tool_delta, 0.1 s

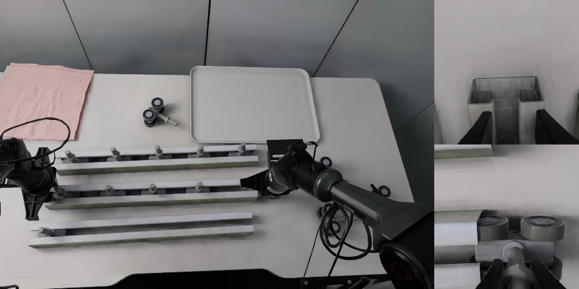R 199 778 248, 3 99 13, 100 -4 5, 18. L -334 789 225, 0 100 0, -5 0 100, 30. Camera 843, 8 90 42, 100 -9 0

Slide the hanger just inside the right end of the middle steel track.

R502487502502499496498 L499495511503500499501
